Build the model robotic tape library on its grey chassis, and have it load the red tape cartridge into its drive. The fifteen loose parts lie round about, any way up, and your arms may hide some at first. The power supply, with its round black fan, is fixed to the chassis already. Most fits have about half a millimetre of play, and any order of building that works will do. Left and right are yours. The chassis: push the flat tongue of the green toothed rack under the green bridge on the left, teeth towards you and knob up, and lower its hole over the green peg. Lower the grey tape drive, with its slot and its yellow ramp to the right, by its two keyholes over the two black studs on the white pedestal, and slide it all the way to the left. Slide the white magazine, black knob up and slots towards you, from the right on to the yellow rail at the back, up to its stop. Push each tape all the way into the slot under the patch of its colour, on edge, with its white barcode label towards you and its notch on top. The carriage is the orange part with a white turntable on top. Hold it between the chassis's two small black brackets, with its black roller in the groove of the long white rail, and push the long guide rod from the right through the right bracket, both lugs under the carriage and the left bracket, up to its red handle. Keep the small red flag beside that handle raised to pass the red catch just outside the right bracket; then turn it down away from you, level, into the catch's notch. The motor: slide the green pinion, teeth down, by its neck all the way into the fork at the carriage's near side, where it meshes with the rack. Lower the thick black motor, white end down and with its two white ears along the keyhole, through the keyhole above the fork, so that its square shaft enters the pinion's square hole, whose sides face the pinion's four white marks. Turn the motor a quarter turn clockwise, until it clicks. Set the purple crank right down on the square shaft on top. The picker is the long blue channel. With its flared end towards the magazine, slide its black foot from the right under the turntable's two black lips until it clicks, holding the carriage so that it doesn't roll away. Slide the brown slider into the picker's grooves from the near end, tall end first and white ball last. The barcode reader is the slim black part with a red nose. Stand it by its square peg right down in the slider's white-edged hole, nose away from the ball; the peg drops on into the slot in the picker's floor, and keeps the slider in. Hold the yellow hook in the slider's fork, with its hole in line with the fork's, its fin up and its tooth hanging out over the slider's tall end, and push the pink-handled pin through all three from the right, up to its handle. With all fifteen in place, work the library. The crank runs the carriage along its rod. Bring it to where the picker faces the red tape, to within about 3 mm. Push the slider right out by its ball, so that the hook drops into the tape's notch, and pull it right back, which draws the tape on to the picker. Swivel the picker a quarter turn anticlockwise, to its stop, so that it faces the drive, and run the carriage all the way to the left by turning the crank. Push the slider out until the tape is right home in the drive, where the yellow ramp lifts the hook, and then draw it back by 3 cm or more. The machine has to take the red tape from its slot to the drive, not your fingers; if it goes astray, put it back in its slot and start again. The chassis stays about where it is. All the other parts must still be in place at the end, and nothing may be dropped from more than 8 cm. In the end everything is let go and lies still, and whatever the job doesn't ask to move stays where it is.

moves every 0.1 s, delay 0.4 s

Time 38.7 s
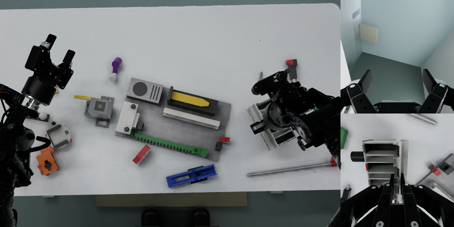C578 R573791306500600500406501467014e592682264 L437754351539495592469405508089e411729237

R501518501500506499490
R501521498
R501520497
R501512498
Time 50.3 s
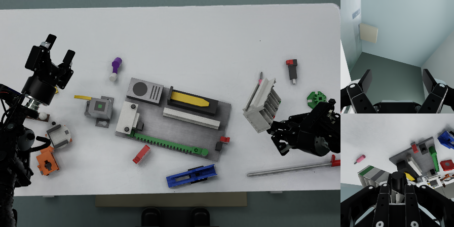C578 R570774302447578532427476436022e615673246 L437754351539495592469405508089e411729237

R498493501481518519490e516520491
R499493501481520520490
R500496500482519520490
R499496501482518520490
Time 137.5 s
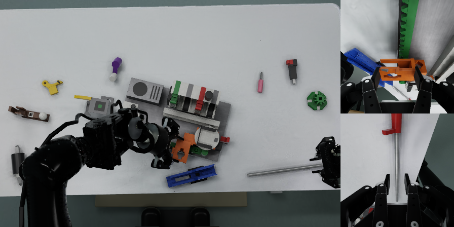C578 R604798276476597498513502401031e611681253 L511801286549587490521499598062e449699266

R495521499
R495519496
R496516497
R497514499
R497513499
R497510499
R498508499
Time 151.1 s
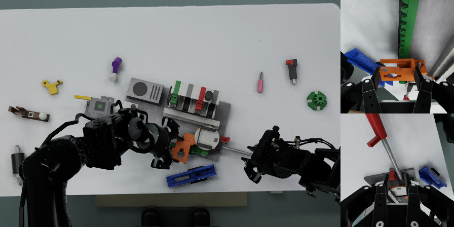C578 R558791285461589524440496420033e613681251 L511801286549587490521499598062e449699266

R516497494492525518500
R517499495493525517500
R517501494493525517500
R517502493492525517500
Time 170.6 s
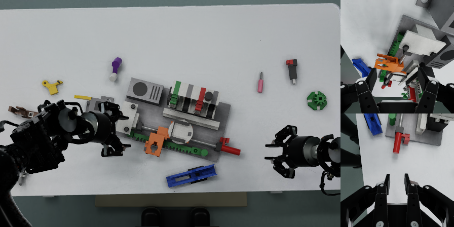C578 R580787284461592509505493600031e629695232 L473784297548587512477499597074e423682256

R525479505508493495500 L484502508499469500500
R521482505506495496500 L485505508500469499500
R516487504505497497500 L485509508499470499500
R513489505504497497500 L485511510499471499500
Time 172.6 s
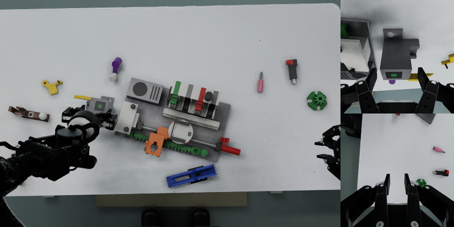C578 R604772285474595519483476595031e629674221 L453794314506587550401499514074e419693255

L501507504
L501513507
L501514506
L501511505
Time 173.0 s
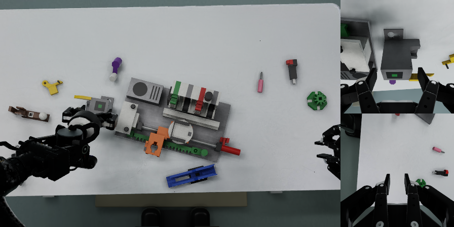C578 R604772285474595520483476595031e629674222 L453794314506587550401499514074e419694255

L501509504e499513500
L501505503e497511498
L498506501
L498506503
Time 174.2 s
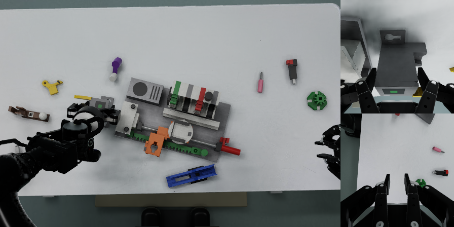C578 R604772285474595520483476595031e629674222 L454803319507587549401500514062e422702257

L497502498499500500460
L497502498
L497502498
L497502498
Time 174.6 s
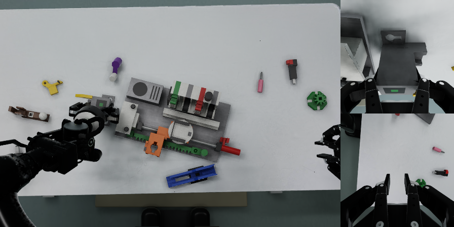C578 R604772285474595520483476595031e629674222 L455802320507586550401500514055e421702257

L497502498
L497502498
L497502498
L497502498
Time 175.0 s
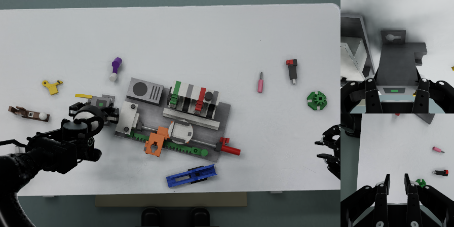C578 R604772285474595520483476595031e629674222 L455802320508586550401501514055e421701256

L497502498
L497502498
L497502498
L497502498
L497502498
L497502498
L497492498
L497481498
L499468502
L500462504
L500475504
L499489504
L500497502
L500497502
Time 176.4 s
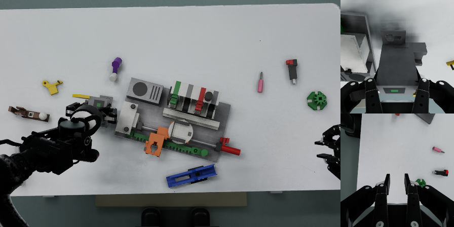C578 R604772285474595520483476595031e629674222 L454793318507587548401500514055e419697255

L500497502
L500497502
hold
hold
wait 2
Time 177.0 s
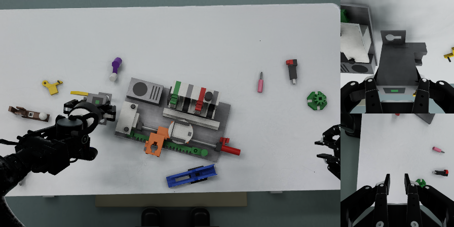C578 R604772285474595520483476595031e629674222 L454791319507587549401500514055e418694254

L498500494500505500490
L496500487500509500490
L492502476500515500490
L490501470500521500490
L486501465499523500490
L485500465500524500490
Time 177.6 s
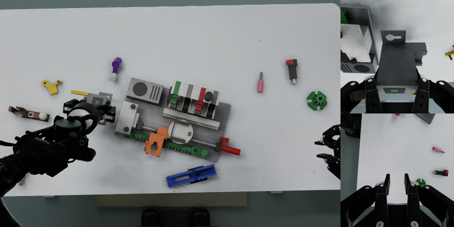C578 R604772285474595520483476595031e629674222 L454790317511587549402500521055e415693252

L486500465500524500490
L487500465500523499490
L487500465500524499490
L486501465499524500490
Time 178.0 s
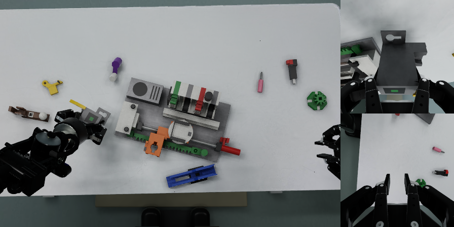C578 R604772285474595520483476595031e629674222 L450791303527587542416499555055e408689245

L486500469500522500490
L488500471500520500490e492500486
L489501474500518500490
L490501477500515500490
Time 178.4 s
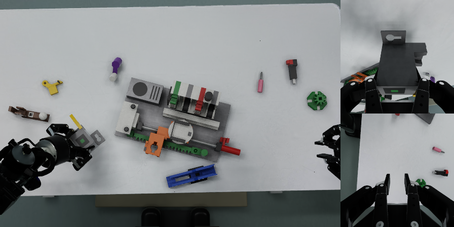C578 R604772285474595520483476595031e629674222 L445791288541587528443500582055e402687237

L493511485499509500490
L496519493499504500490
L499521496
L501519496
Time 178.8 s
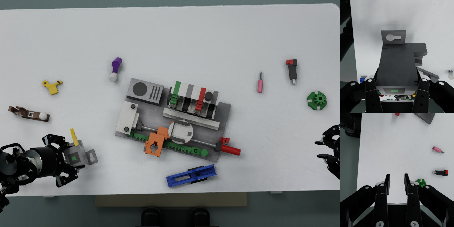C578 R604772285474595520483476595031e629674222 L440791277547587516468499595055e400687234

L501511497
L501504498
hold
hold
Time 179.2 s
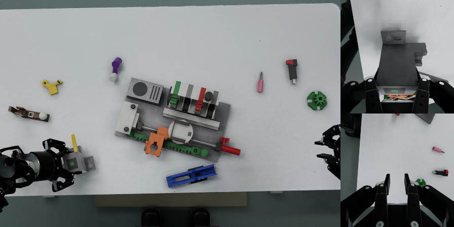C578 R604772285474595520483476595031e629674222 L439798276548587515472500596055e401689235

L500504499
L500507499
L500505499
L500505499
L500507500
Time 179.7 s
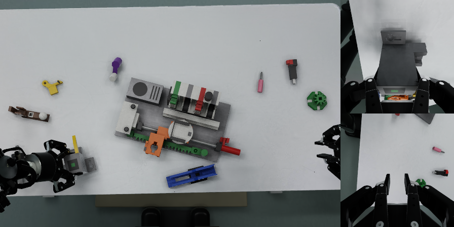C578 R604772285474595520483476595031e629674222 L439800275548587514472500596055e401691237

L500506500
L501502500
hold
hold
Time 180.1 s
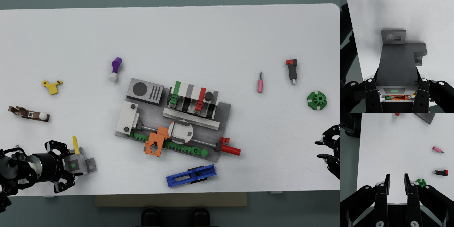C578 R604772285474595520483476595031e629674222 L439802275548587514472500596055e402692237

hold
L500501500500500499514
L500501500500500499513
L500501499500500500511
hold
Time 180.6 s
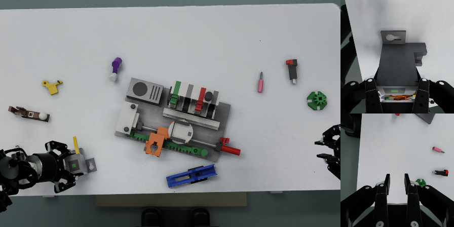C578 R604772285474595520483476595031e629674222 L439802275548587514472500596055e402693238

hold
hold
hold
L494490498
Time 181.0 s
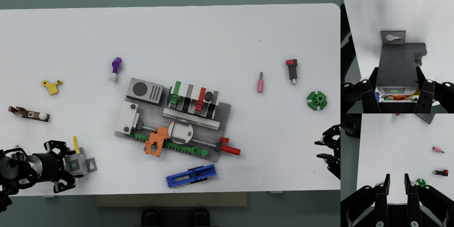C578 R604772285474595520483476595031e629674222 L439803275548586514472500596067e402692237

L489480497
L485476498
L485475498
L491485499
L497495501
hold
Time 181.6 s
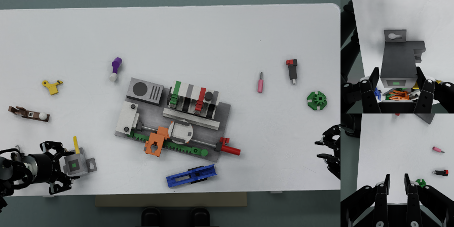C578 R604772285474595520483476595031e629674222 L436797274549586514472501596067e400690234

hold
hold
L500495499498500505506
L500491500497500510506
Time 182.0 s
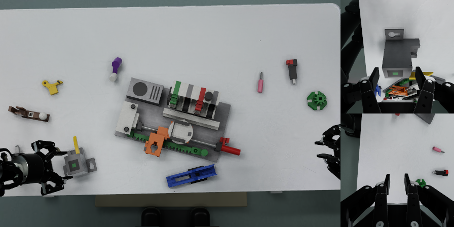C578 R604772285474595520483476595031e629674222 L434793274549586514472500596067e399686231

L503486503496500517500
L502485503495500523500
L507487504494502524500
L507493504493502525500
L507500503494503523500e540489545
L507504502494503520500e544493543
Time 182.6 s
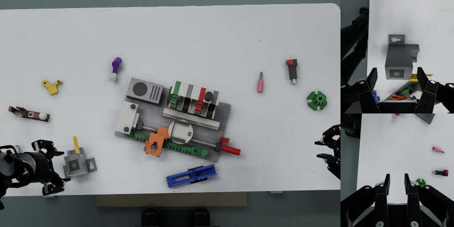C578 R604772285474595520483476595031e629674222 L433789273524597507470500595073e402681234

L504506502495503517500
L504508503497503514500
L503508501497502510500
L502506503498502507500
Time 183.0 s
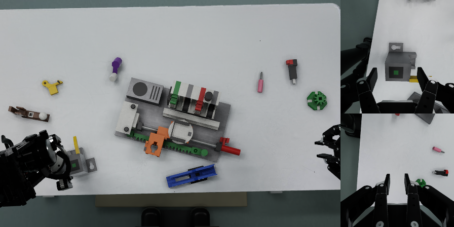C578 R604772285474595520483476595031e629674222 L434788273491600498469499595073e414677247

L500503503499501504500
Le510498504
hold
hold
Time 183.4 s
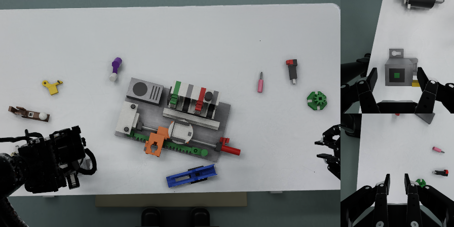C578 R604772285474595520483476595031e629674222 L435791274476597494471499596073e427677256

hold
hold
hold
hold
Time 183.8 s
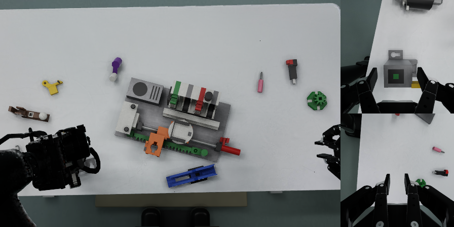C578 R604772285474595520483476595031e629674222 L435792274474596494472499596073e431677258

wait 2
L498508500
L497514500
L496515498
L496513498e514503507
L497510499e518500507
L499504502
L499504501
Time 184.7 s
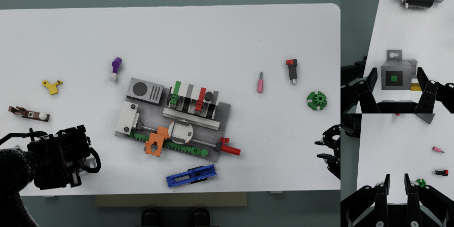C578 R604772285474595520483476595031e629674222 L435796274475597494472499596073e432679259

L498506499e513500504
L497508498e517501505
L498507501
L499504501
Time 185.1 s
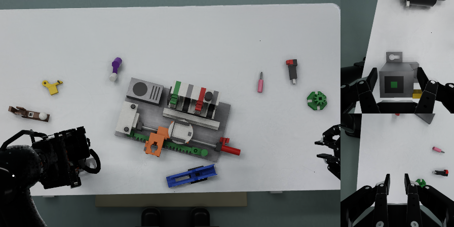C578 R604772285474595520483476595031e629674222 L434798274475597494472499596073e437680261

L499502499500499500460
L499501499500499500460e506499501
L499501499500500500460e507499501
L499501500500501500460
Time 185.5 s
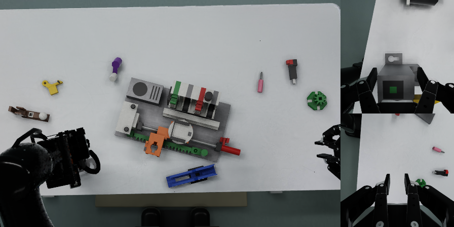C578 R604772285474595520483476595031e629674222 L433801274475597494472499596073e440681262

L499501500500500500460
L499501499500500500460
hold
hold
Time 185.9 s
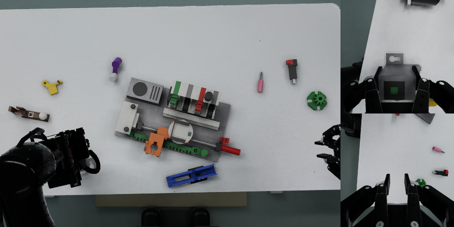C578 R604772285474595520483476595031e629674222 L433801274475597494471499596055e441681263

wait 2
L499490499
L499480499
L499470501
L499465501e509468488
L499478501e510479493
L501492502
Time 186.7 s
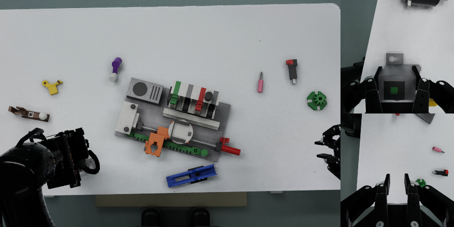C578 R604772285474595520483476595031e629674222 L433798274475597494471499596055e442677261

hold
hold
hold
L504497503500506500490
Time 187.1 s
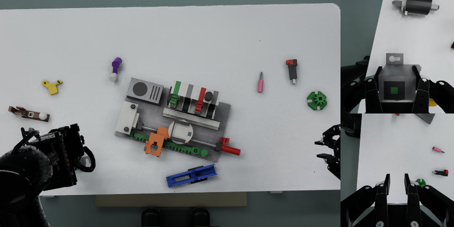C578 R604772285474595520483476595031e629674222 L433789274475597494471498596055e444670259

L508494507500511500490
L515490513500519500490
L521488517500526500490e522490497
L524488520500529500490e522491497
L523489520500530501490
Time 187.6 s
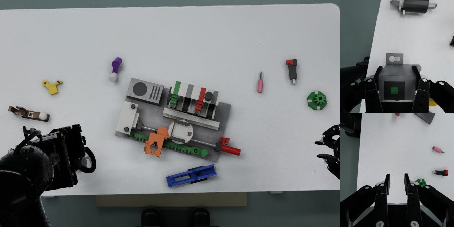C578 R604772285474595520483476595031e629674222 L434788275475597496479498598055e446668258

L524491521500529500490
L524491520500529500490
L524491522501530500490
L525492522500530500490e503498498
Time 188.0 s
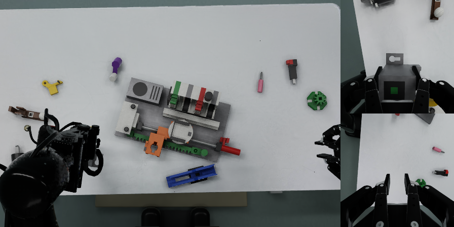C578 R604772285474595520483476595031e629674222 L443783283475597506520499598055e453665257

L525494522500530500490e499500500
L524495522501529499490
L523497521500528500490
L525497522500529500490
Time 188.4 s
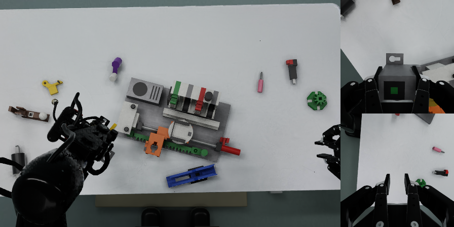C578 R604772285474595520483476595031e629674222 L453780291480597516561499580055e458663256

L525498522501530500490e496506504
L524499521501529500490e491508506
L523501520500527499490
L522502520500527499490
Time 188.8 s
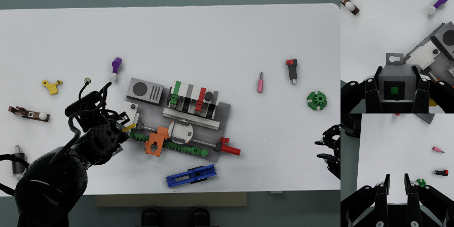C578 R604772285474595520483476595031e629674222 L463778300489597523589499546055e459664256

L520503518500524499490
L518503516500521500490e492514508
L514508512500517500490e489517509
L510512510500512499490
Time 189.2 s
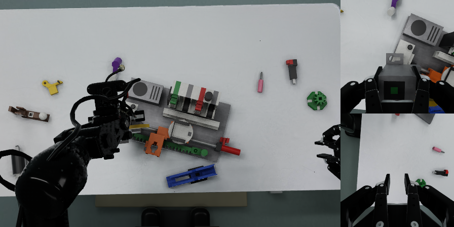C578 R604772285474595520483476595031e629674222 L473778308500597526600499504055e458667258

L504515504499505499490
L502516501
L500510500
L500503500e493505502
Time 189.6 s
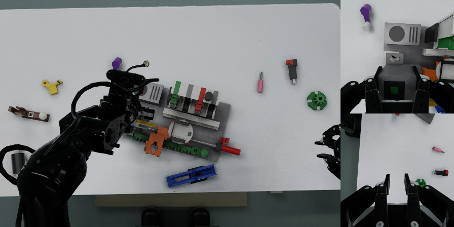C578 R604772285474595520483476595031e629674222 L479781314506597525597500478055e457672261

Le493503501
hold
hold
hold
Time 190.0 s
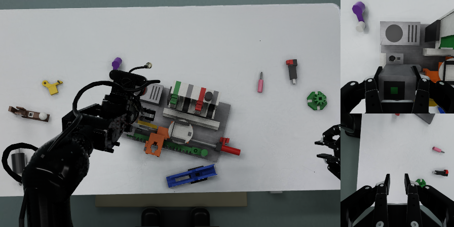C578 R604772285474595520483476595031e629674222 L480785314507597524597499477055e456676262

hold
L500503500
L500506500
L500506501
L500506500
L500506500e492508502
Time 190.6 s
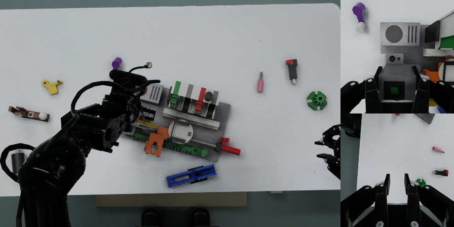C578 R604772285474595520483476595031e629674222 L479785314507597524597499477055e455677263

L500505500e491509503
L500503501
L499503500
L499502499
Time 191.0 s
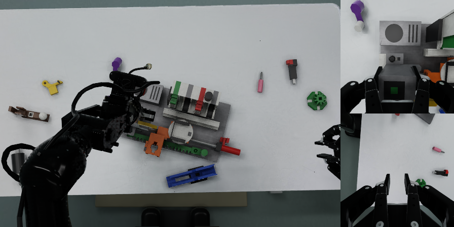C578 R604772285474595520483476595031e629674222 L479788314507597524597499476055e454678263

L499502498
L499502498
L499503498
L499503498
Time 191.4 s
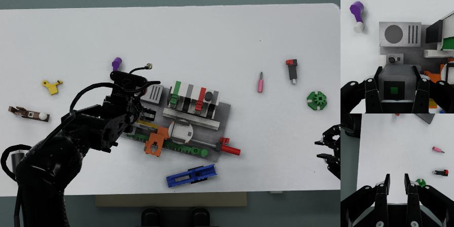C578 R604772285474595520483476595031e629674222 L479788314507597525597498477055e453680264

L499502498
L499502498
L499503498
L499503498
L499502498
L499502498
L498501498
L497500499
L495500499
L494500500
L493500501
L494500501e490503500
L496500501e491503500
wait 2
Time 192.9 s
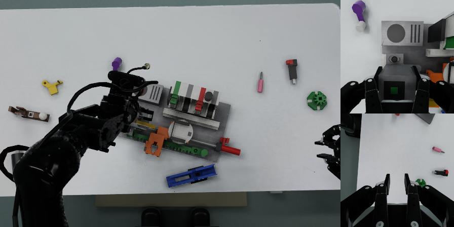C578 R604772285474595520483476595031e629674222 L478788314507597524597499477055e451680264

hold
L498500501
L496500501
L495500501
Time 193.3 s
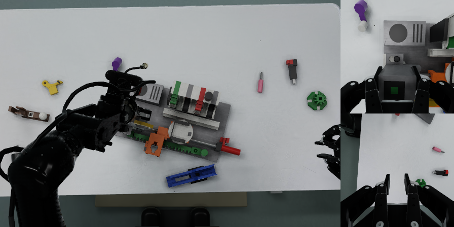C578 R604772285474595520483476595031e629674222 L477788314507597524597498477055e449680264

L495500501
L497500501
L497500501
L497500501
L497500501
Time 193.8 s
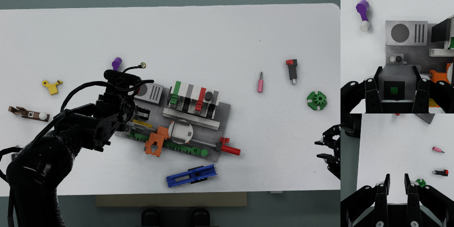C578 R604772285474595520483476595031e629674222 L476788315508597524597498477055e449680264

L497500501
L497500501
L498500501
L498500500
L498500500
L498500500
L498500500
L498500500
L498500500
L498500500501500501514
L498500500501500501513
L498500500500500501511
L503500499
L504500500
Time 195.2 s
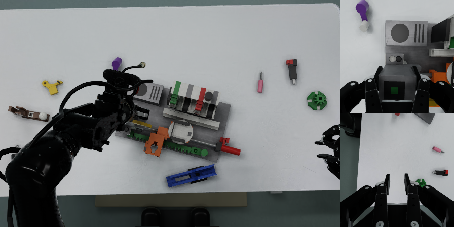C578 R604772285474595520483476595031e629674222 L475788315508597525597498477056e448680264

L503500500
L503500500
L502489497
L501478494
